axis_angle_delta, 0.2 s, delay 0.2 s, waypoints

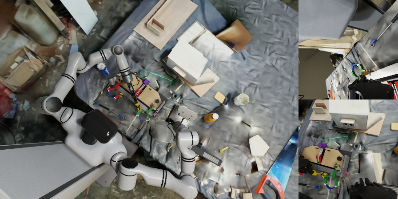R 319 -256 207, 17 24 -95, 25 -95 -20, 12. L 280 -19 149, -43 -70 -57, 33 46 -82, 4. Camera 179 -200 1321, 14 11 -98, 63 -78 0

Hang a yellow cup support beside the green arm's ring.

right position: 0.0 0.0 0.0; rotation: 0.02 0.48 -0.88 0.1; gripper: 1.2
left position: -0.8 -0.9 0.3; rotation: 0.29 -0.17 0.94 1.5; gripper: 0.0
